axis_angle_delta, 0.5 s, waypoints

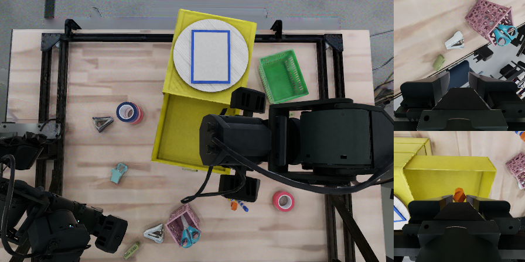R 10 -64 262, 1 29 -96, -99 15 4, 20. L -198 194 156, -50 -44 -75, -9 -83 55, 30. Camera 1 3 699, 8 -2 -100, 0 -100 2

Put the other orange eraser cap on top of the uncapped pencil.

right position: -11.2 -5.3 -1.2; rotation: -0.85 0.00 -0.53 3.8; gripper: 0.7
left position: 0.0 0.0 0.0; rotation: 0.79 0.12 0.59 0.1; gripper: 3.0
